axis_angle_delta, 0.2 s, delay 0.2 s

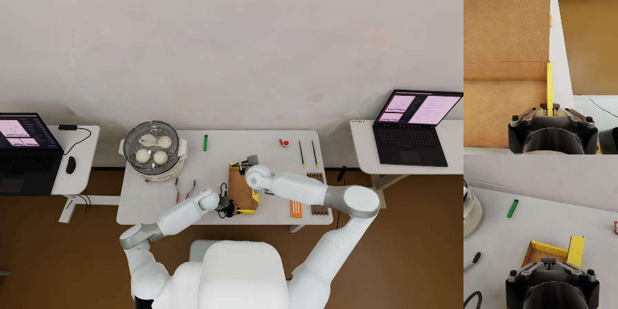R 548 -67 249, 49 15 -86, 29 -96 0, 0. L 370 -58 33, 0 -58 -82, -100 0 -1, 9. Camera 58 -16 1413, 43 1 -90, 3 -100 0

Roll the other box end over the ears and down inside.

right position: -2.0 -4.1 -2.9; rotation: -0.34 0.94 0.06 0.7
left gripper: 0.0
